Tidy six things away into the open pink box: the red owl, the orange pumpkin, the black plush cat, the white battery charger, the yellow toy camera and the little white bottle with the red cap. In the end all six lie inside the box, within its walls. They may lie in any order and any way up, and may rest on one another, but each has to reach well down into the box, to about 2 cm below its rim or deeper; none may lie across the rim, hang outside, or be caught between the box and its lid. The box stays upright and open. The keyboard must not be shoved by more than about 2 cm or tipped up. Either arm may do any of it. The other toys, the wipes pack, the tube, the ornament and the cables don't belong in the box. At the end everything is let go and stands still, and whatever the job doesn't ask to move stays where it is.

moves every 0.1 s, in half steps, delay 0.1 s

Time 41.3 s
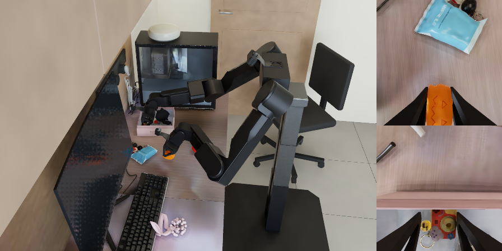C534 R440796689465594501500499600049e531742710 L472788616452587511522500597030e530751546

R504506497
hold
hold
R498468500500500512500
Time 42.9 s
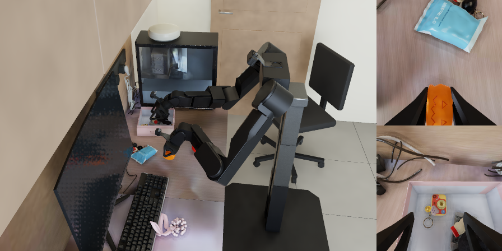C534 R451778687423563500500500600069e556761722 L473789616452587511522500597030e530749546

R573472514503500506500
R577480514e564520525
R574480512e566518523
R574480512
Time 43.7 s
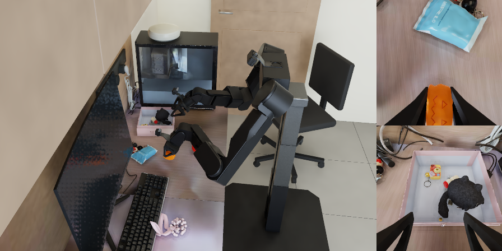C534 R480774690422563500501501600070e578767729 L473789616453587511522499597030e529749545

R544482510
R536484509503498506500
R536484509503498508500
R540490511503498508500
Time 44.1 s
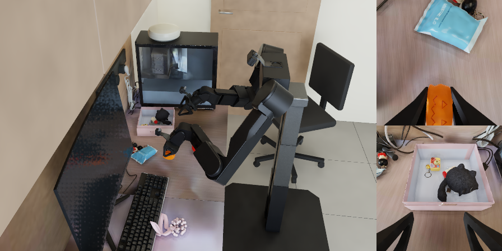C534 R489773691422562499500501600070e586768732 L473789616452587511522500597030e528748545

R532490510503500506500
R525488509
R519486507501498506500
R519488509503498506500
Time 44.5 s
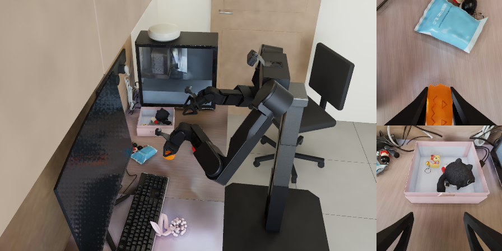C534 R494773691420560500500501600070e592768733 L473789616452587511522500597030e528748545

R521492509
R519490505501498504500
R517488508
R513492508
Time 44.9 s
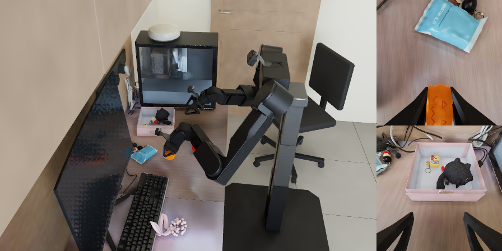C534 R497772692419558499500501600070e595768734 L473789616452587511522500597029e528748545

R507492505e508498503
R503490504e506500501
R505492503
R504492499
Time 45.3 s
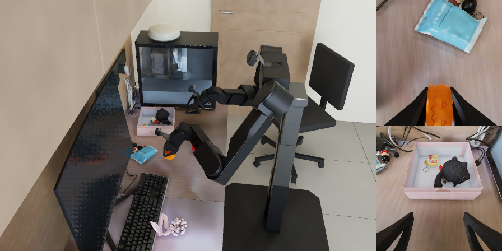C534 R498772693419558500500500600070e597767735 L473789616452587511522500597030e528748545

R504492499
R502494500
hold
hold
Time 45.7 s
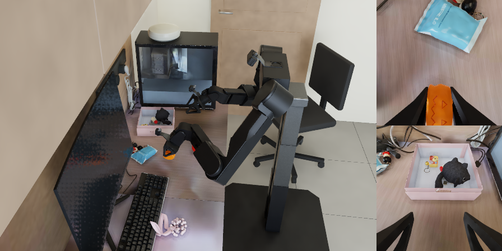C534 R498772693418557499500501600070e597767735 L473789616452587511522500597029e528748545

hold
L498498512500508498490
L496494527500514498490
L488488546500520498490
L489488564497528494490
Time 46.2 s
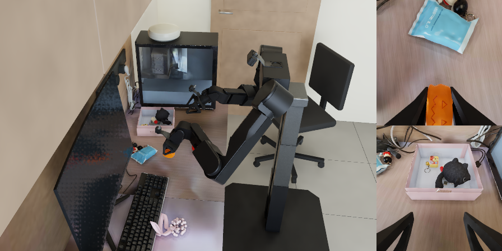C534 R499771693418557499499501600070e597767735 L472787619453587515530500595029e527747546

L486488573497532494490
L484490573497530494490
L482492563495528495490
L483494567495530493490
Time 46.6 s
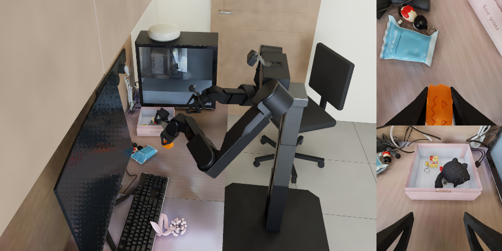C534 R499771693418557499499500600070e597767735 L471783634461589525552499585029e520742552

L483492567495528495490
L481490567495528495490
L483492567495530495490
L479492566494528497490
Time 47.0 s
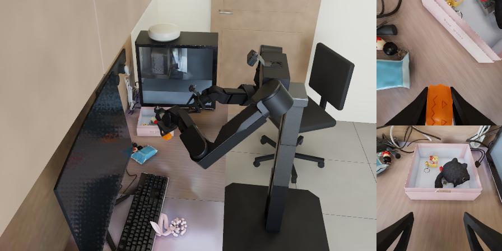C534 R499771693418557499500500600070e597767735 L469780648471591531572499569029e513737562

L481492565493526495490
L481492567493528495490
L479494567494528497490
L479496566492526497490
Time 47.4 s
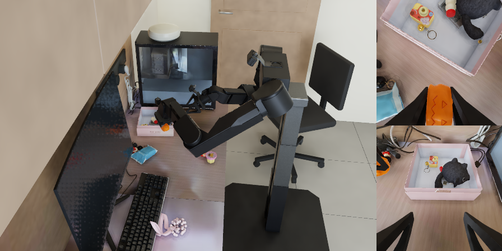C534 R499771693418557499500500600070e597767735 L468776663481592534587499550029e506730574

L481504567491528495490
L479512569491528495490
L476520564492524497490
L476526560492524497490
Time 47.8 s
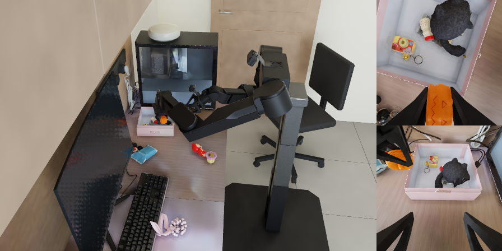C534 R499771693418557499500500600070e597767735 L466775678491594534597500526029e503722590

L479550539491514495490
L481568521494502497490
L488574498494498497490
L490568487494496497490
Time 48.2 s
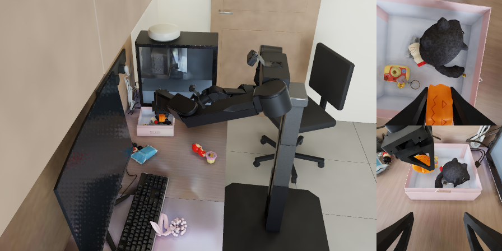C534 R499771693418557499500500600070e597767735 L464781688496594534599500512029e503717606

L494560487494496499490
L503556492495496497490
L510534503
L508520501
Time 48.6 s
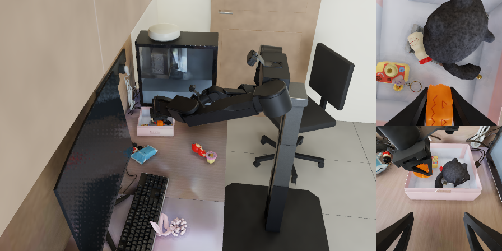C534 R499771693418557499500500600070e597767735 L462790686495594532599500514029e505718610

L506514497498498498522
L504514497498498498522
L506514497498500498519
L504512497
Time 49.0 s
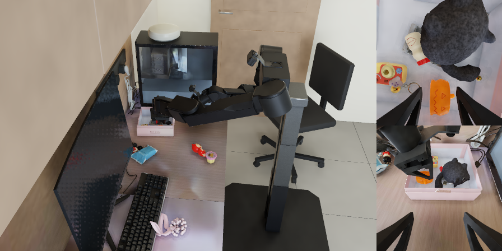C534 R499771693418557499500500600070e597767735 L462790686495595532599500515048e505719611

L504508501
L502502502
hold
L500478500506500501500
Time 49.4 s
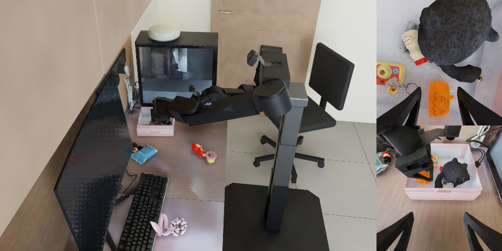C534 R499771693418557499500500600070e597767735 L463791686496595531599499515049e505719610

L500456500514500502500
L505452503531504504500
L500462500539502505500
L518468485539498505526
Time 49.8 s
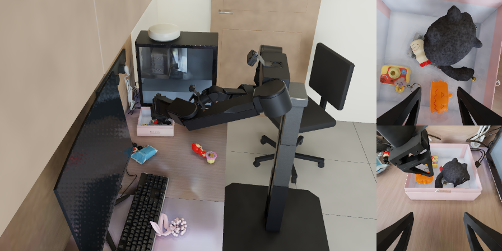C534 R499771693418557499500500600070e597767735 L462785687493588547599500515049e504722599

L533462477539496505526
L554462464525498505515
L558470456508494503500
L568468464506496503500
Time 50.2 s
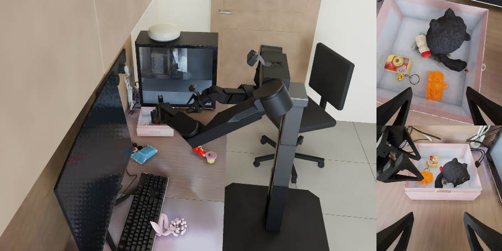C534 R499771693418557499500500600070e597767735 L466782679487580558597499523074e506730583

L568476464506496503500
L565486457506496501500
L562492451504494501500
L558494450502492502500
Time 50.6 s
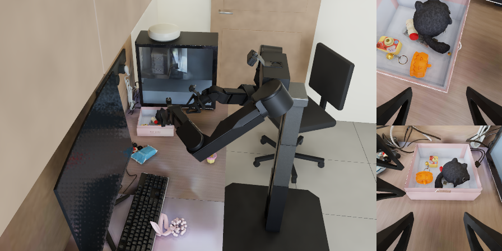C534 R499771693418557499500500600070e597767735 L478781671483580558596499529074e511737569

L562492453504494501500
L560492453504494501500e544536441
L560494451504492499500e547534443
L560496451504490499500
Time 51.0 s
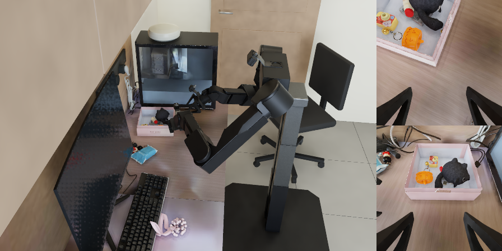C534 R499771693418557499500500600070e597767735 L488783660478580556593500537074e518743557

L558494450502492502500
L558492450495492497500
L559496447487492494500
L557492456487492496500
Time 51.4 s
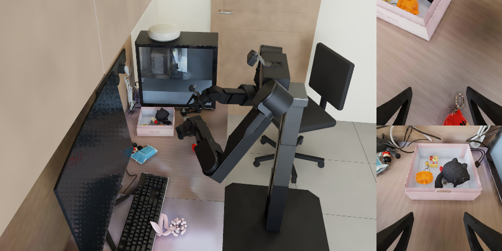C534 R499771693418557499500500600070e597767735 L499785648475583549589500546074e526747548

L557496458487494492500
L554500464486496490500
L538498469487496494500
L524494483494500497500
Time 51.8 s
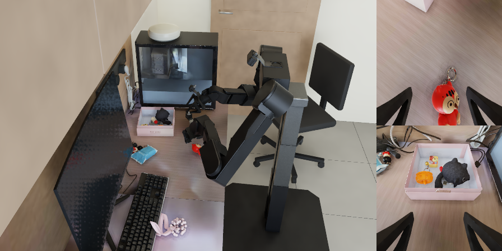C534 R499771693418557499500500600070e597767735 L507785641477589539586500551074e528748545

L520498485495500497500
L520502481494498497500
L522502481494500497500
L522500485495500497500e488480489
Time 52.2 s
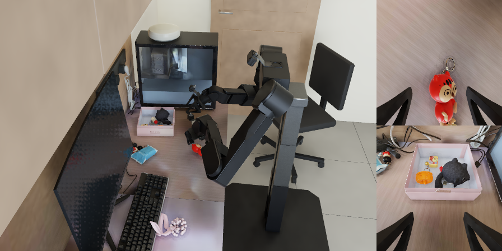C534 R499771693418557499500500600070e597767735 L510786638479592534585500553074e529748545

L516498486495498497500e484476490
L514496484495502497500
L507490489498500500500
L510494486496498499500
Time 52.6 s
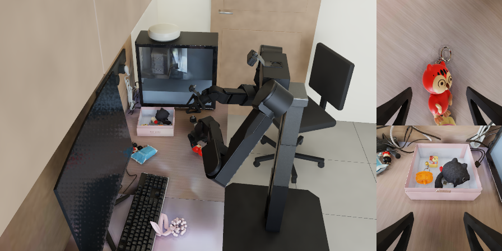C534 R499771693418557499500500600070e597767735 L514788636482593530584499554074e528747544

L507494491e485480496
L503492495e485478496
L499488494
L499490496
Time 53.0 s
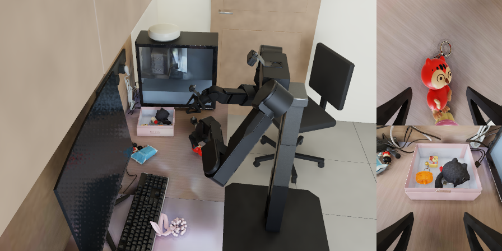C534 R499771693418557499500500600070e597767735 L515789634482594528584499555074e527745544

L500490498
L499490496
L498492498
L500496498
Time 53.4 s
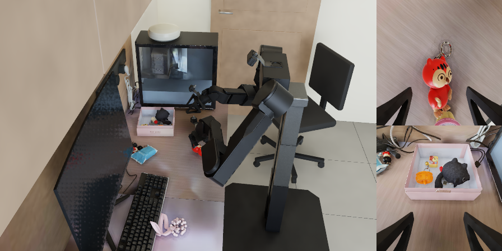C534 R499771693418557499500500600070e597767735 L515788634482594529584500555074e526745544

hold
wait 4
L500514500
L500528500500496500500
L499546496498494498500
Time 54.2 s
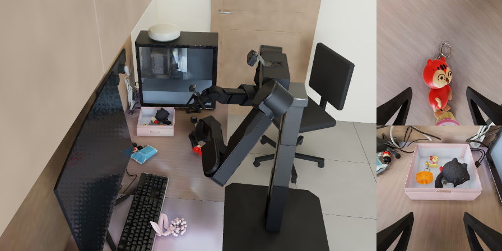C534 R499771693418557499500500600070e597767735 L515788635481593530584500554074e526745543

L497558494498494498500
L499560494495494497500e507512505
L499550494496496499500e503508506
L499530496496498499487
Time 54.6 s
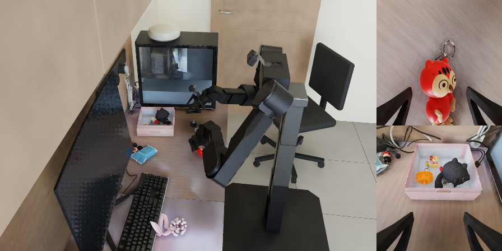C534 R499771693418557499500500600070e597767735 L514795634480593530583499557074e528746544

L498516498498498498487
L498510500498500500493
L498512498
L498512500
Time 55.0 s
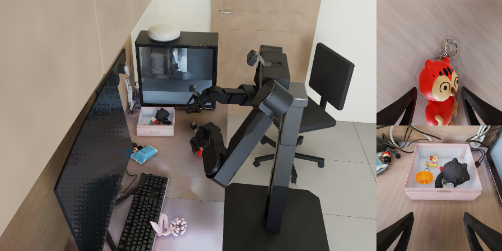C534 R499771693418557499500500600070e597767735 L514797634480593529582500557061e528746544

L498510498
L498506498500498500460
L498504500500498500460
L500504500500500498460
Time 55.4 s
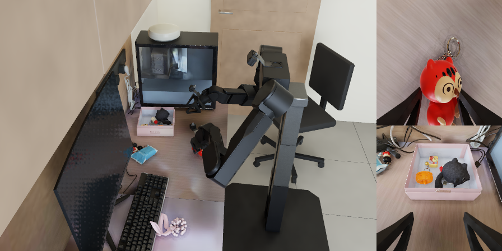C534 R499771693418557499500500600070e597767735 L514797634480594529582500557043e528746544

L500504500500500500462
L500504498500498500462
L502504500500498498462
L495494509
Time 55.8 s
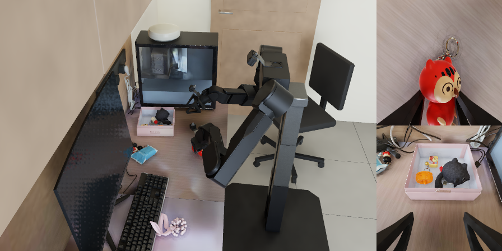C534 R499771693418557499500500600070e597767735 L514797634480594529582500557039e527746544

L488484518
L474438530502502502490
L466400535
L464410531507502509490
